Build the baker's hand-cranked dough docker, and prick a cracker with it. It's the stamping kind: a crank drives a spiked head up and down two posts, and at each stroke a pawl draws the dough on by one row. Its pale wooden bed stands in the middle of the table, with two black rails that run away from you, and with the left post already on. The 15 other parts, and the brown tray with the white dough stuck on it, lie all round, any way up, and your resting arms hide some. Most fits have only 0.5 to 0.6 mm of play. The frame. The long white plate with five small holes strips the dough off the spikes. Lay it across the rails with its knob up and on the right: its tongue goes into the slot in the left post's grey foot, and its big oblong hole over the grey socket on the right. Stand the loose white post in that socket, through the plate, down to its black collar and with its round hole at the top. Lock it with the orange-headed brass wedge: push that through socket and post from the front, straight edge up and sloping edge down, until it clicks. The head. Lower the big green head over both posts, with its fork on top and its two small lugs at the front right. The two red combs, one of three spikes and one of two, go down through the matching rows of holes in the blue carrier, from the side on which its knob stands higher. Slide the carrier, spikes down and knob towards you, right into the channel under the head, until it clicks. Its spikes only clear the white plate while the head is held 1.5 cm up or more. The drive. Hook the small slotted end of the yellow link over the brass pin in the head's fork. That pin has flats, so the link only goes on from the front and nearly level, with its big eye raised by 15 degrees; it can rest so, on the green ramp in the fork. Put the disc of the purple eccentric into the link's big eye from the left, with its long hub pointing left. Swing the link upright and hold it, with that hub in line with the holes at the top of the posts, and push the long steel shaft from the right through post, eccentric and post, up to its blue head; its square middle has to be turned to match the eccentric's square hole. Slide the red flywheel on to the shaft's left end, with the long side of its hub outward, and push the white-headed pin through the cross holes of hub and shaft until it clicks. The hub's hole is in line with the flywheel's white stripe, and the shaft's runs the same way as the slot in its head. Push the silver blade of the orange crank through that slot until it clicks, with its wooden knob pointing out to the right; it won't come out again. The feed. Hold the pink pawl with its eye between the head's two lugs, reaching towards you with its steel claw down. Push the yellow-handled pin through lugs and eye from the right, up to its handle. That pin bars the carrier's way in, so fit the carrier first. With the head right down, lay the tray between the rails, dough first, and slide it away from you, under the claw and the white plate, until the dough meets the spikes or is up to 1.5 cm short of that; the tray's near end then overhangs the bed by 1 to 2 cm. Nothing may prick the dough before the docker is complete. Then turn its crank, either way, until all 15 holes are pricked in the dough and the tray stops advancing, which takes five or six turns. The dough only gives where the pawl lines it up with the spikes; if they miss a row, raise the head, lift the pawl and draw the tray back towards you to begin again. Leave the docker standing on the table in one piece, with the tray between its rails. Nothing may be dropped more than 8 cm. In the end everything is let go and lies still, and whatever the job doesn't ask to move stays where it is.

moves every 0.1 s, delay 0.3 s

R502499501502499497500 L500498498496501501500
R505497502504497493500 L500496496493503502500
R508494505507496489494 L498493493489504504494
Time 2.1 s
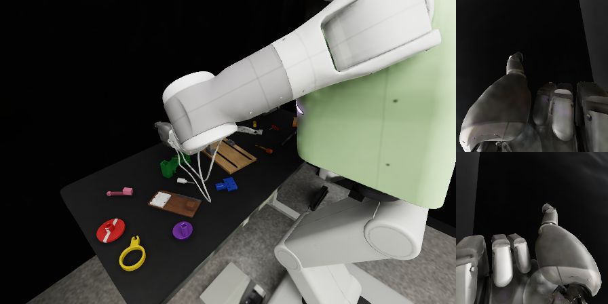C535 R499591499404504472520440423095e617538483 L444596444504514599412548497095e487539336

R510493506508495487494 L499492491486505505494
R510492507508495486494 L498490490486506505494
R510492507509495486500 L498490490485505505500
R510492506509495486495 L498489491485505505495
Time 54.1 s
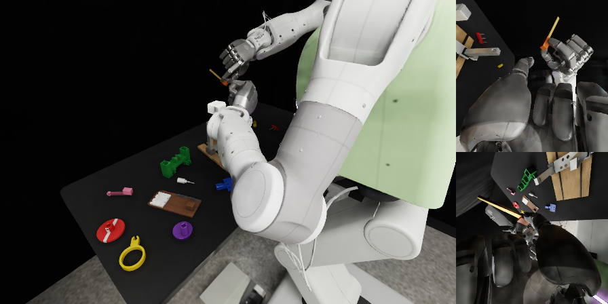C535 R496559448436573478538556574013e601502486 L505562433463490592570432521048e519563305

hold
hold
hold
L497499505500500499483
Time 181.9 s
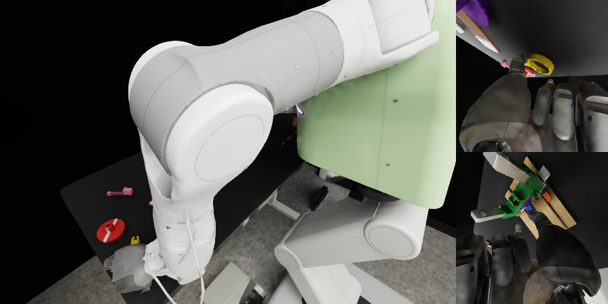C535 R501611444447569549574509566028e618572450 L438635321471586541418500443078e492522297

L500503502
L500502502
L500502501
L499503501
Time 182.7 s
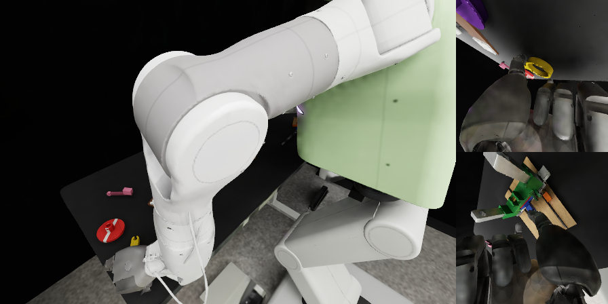C535 R501611444447569549574509566028e618572450 L438637322471586541418500443078e492524298

L501502498
hold
L500501501
hold
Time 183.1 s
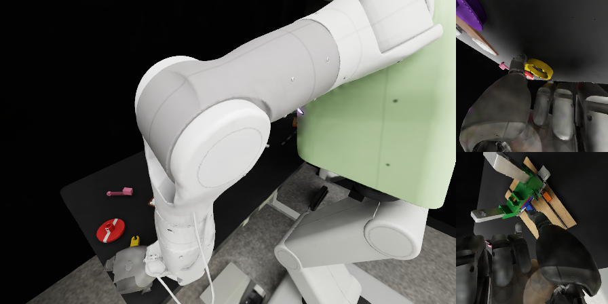C535 R501611444447569549574509566028e618572450 L438638322471586541418500443078e492526298

hold
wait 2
L499500501500500500490
L498500501500500500490
L498500501500500500485
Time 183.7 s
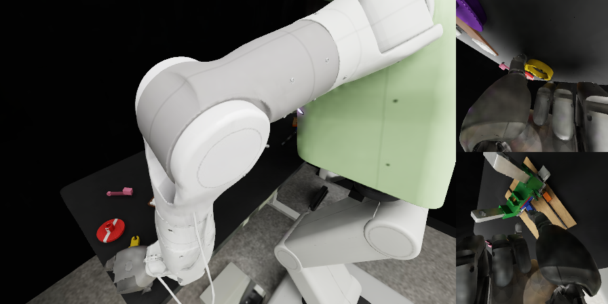C535 R501611444447569549574509566028e618572450 L438638322471586542418500443078e492526298

L499500501500500500490
L499499500500500500460
L499499499500500500460
L500499499500500500460
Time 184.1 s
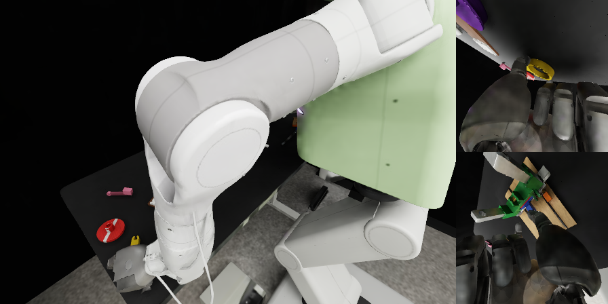C535 R501611444447569549574509566028e618572450 L438638323471586542418500443062e492526298

L500500500500500500460
L500500500500500500460
hold
hold
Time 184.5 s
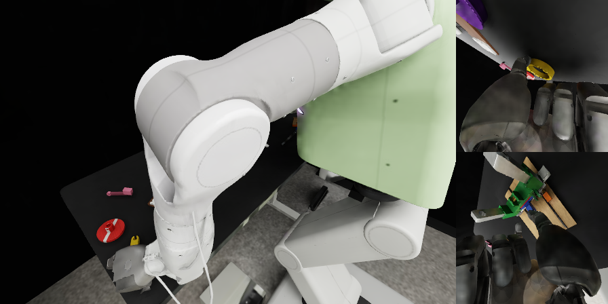C535 R501611444447569549574509566028e618572450 L437638323471586542418500443061e492525298

L500493500
L500485500
L498477499
L498471499
L498475499
L498481499
L500490499
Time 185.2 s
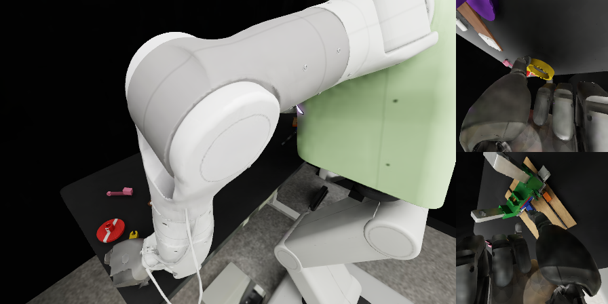C535 R501611444447569549574509566028e618572450 L438631323472586542417501444061e494520294

L500497499
hold
hold
hold
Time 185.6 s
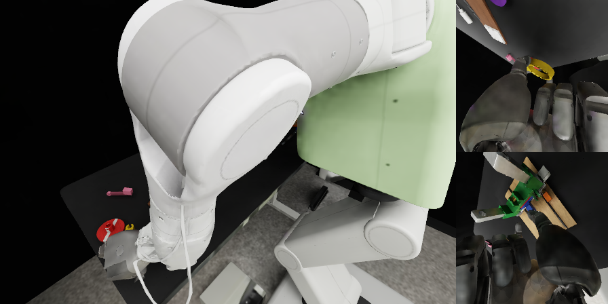C535 R501611444447569549574509566028e619572451 L437624322471586542418500443061e496514289

R503494506504499502500e505498504
R511478518513497506500e518492515
R520461527522495510500e530484525
R525452525526493511500e536478528
R524455516524492510500e533477525
R517470507515495506500e522483516
